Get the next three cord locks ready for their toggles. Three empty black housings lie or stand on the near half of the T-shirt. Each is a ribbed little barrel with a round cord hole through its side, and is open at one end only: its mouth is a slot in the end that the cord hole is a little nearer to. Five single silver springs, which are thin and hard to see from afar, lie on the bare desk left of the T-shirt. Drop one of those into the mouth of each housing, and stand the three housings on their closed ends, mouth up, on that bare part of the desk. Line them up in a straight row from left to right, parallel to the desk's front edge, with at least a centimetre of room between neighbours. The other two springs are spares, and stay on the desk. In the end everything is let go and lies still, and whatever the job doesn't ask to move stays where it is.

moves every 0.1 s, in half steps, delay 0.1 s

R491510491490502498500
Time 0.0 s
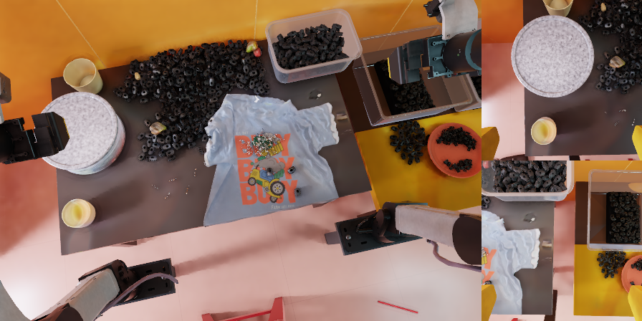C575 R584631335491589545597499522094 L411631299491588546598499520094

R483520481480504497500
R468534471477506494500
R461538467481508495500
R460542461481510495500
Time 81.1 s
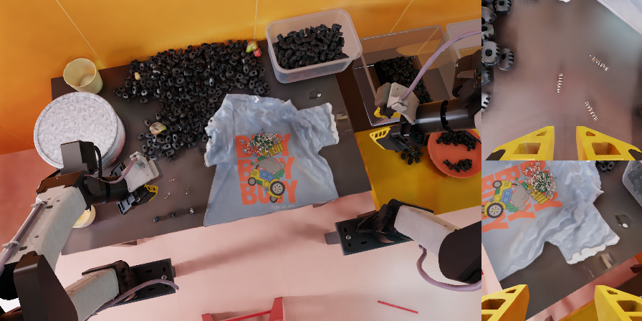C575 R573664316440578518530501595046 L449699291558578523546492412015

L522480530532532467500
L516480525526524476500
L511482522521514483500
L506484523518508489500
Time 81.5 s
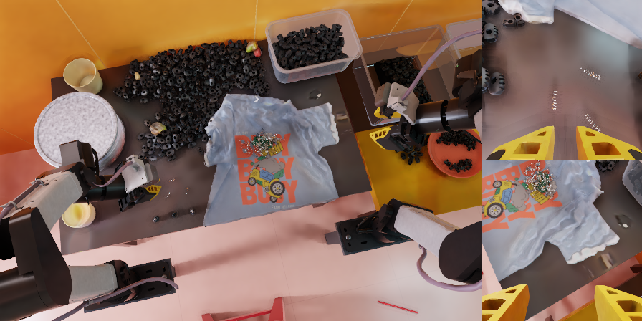C575 R573664316440578518530501595046 L451701292572567520532493406015

L504490523513504492500
L505496521511502492500
L505498517507500493500
L506496513505500493500
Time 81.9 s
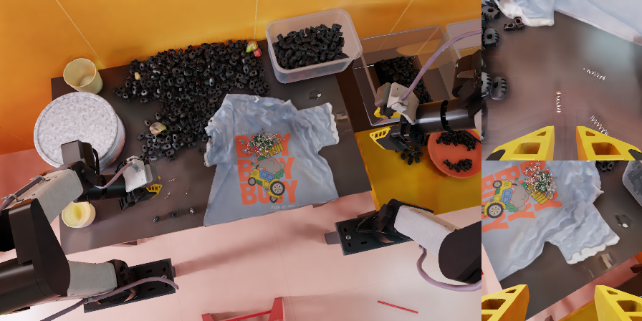C575 R573664316440578518530501595046 L451702293573565521530497405015

L507492509503500492500
L507490507503500492500
L507488507503500492500
L507488507503500492500
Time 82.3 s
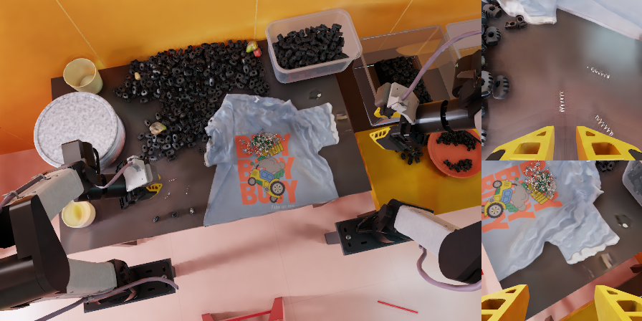C575 R573664316440578518530501595046 L451703294573565521530497405015

L507488507503500492500
L507490507503500492500
L505492507503500494500
L503494507
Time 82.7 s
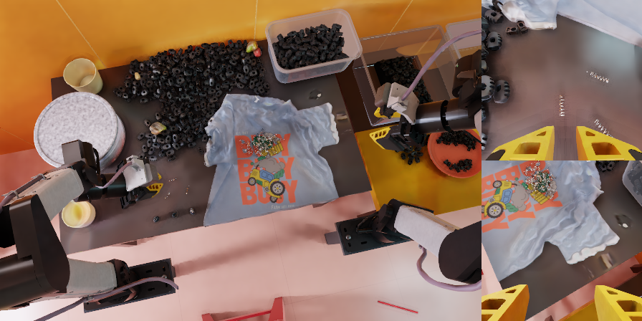C575 R573664316440578518530501595046 L452702294575563521530497405015

L501496506
L499498504
L499498504
L499498504
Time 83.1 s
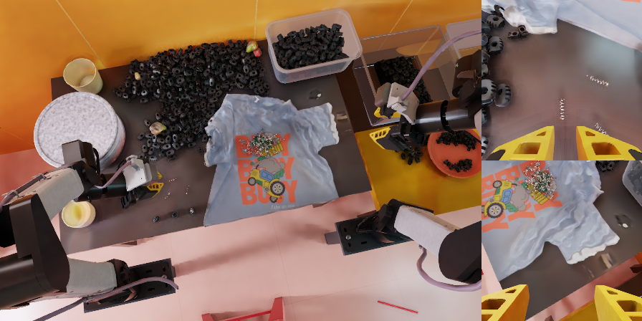C575 R573664316440578518530501595046 L452701294575562522530497405015

L497498504
L497498504
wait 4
L510510502
L517516505
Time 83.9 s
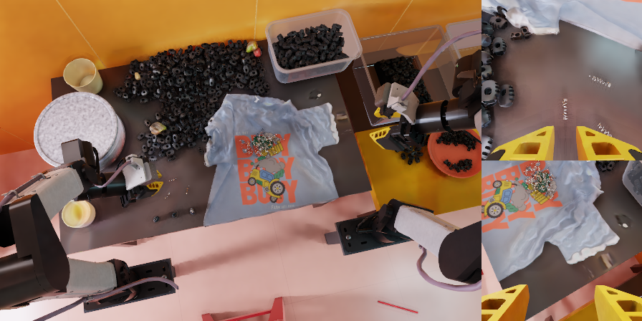C575 R573664316440578518530501595046 L452701295575562523530499405015

L522522500
L526524488490498498500
L524526479486498496500
L520524477486496498500
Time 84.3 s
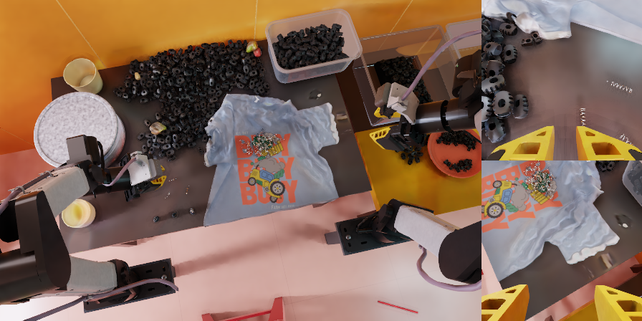C575 R573664316440578518530501595046 L454702299574562525529504404015

L518526477486496498500
L518526479486498498500
L516528478486498498500
L512524478488498498500
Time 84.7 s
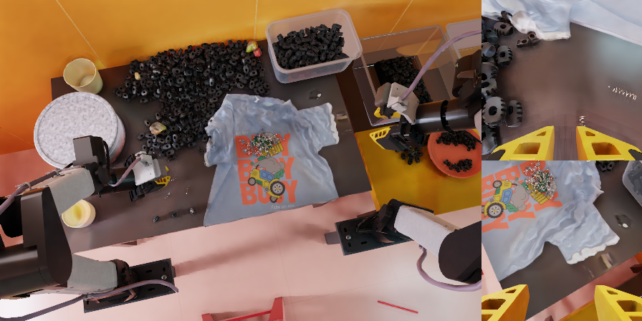C575 R573664316440578518530501595046 L456705299575562525530503405015

L508518475488498498500
L508514477490498498500
L508514477490498498500
L508514477490498498500
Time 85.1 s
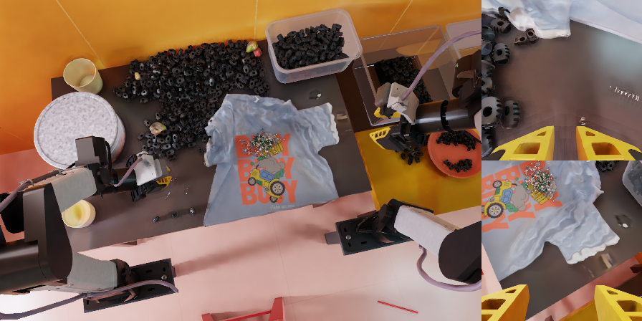C575 R573664316440578518530501595046 L456706299575561525530502405015

L508514477490500498500
L505510483492500501500
L504506490
L502504490
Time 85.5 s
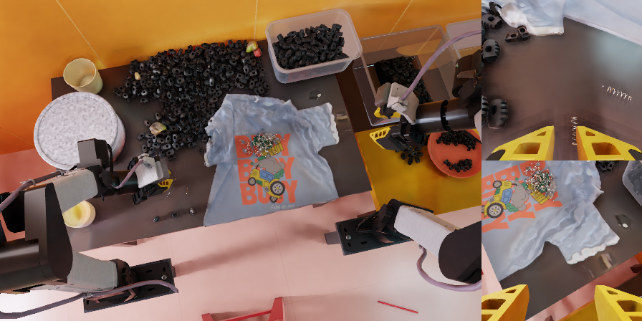C575 R573664316440578518530501595046 L457707297575562523530499405015

L501504492
L499504496
L499504496
L496504497
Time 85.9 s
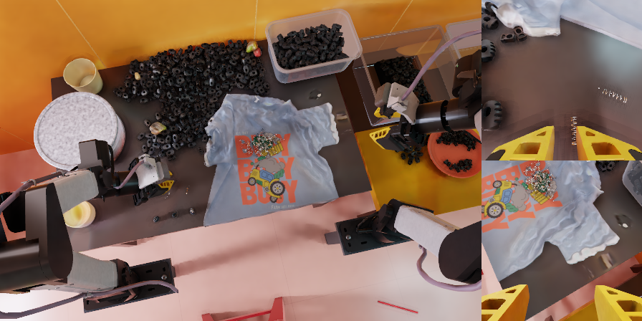C575 R573664316440578518530501595046 L458707297576561523530498405015

L496504497
L496502499
L496502499
L496502499
L496502501
L498502502
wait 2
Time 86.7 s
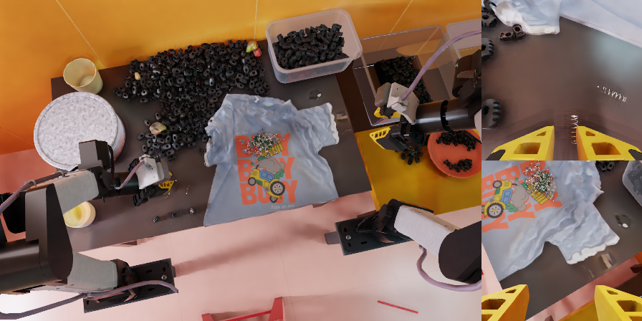C575 R573664316440578518530501595046 L457707297575562523530498405015

hold
hold
hold
L492488499
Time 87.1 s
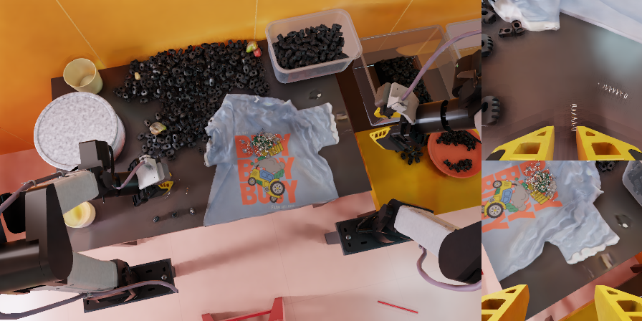C575 R573664316440578518530501595046 L457707296574563523531498405015

L484478497
L478468500
L469460515512500498500
L475460528518500499500
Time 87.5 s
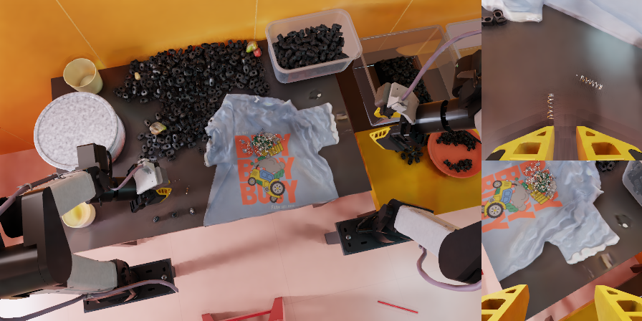C575 R573664316440578518530501595046 L456707291574565517530490405015

L484468534521502497500
L493474529519500497500
L494476527515500494500
L494476525513498494500
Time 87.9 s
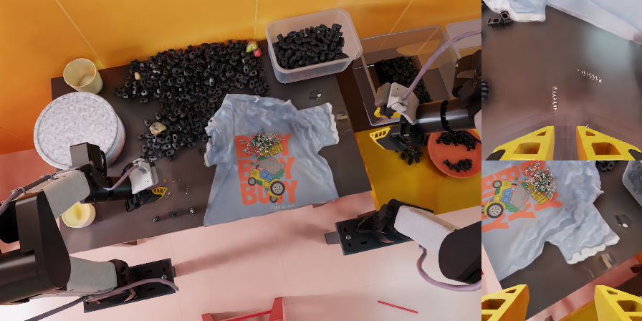C575 R573664316440578518530501595046 L454705292574565518529494405015

L494476525513498494500
L498478522511498494500
L501482516509500495500
L503488509505500495500
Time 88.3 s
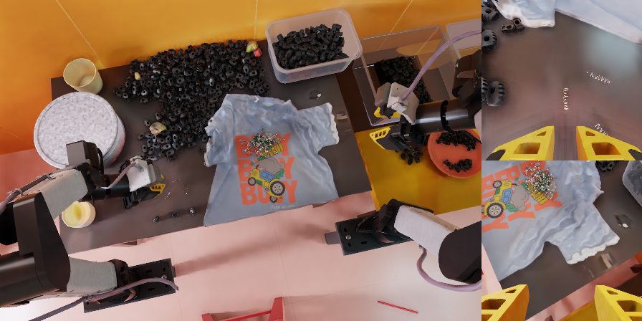C575 R573664316440578518530501595046 L453703294574564521530497405014

L501494506
hold
hold
hold
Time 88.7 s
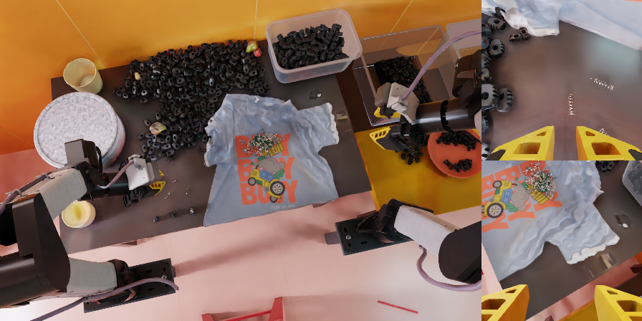C575 R573664316440578518530501595046 L453702295575562523530499405014

hold
L508508499497500508512
L516512501496498512512
L519514497492498515506
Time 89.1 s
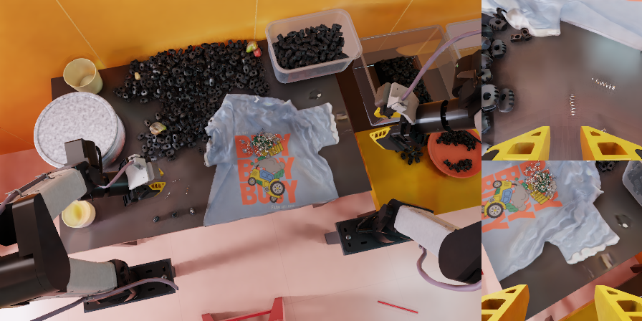C575 R573664316440578518530501595046 L454702296575562524530501405023

L517516484486496512500
L514522478484494512500
L516524478486494512500
L518526479484494514500
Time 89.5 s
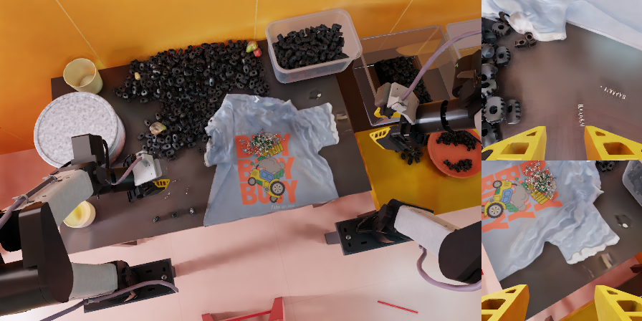C575 R573664316440578518530501595046 L456702298571566524529503404026

L518526479484494514500
L511524480484494512500
L505522479486494510500
L503520480489496506500
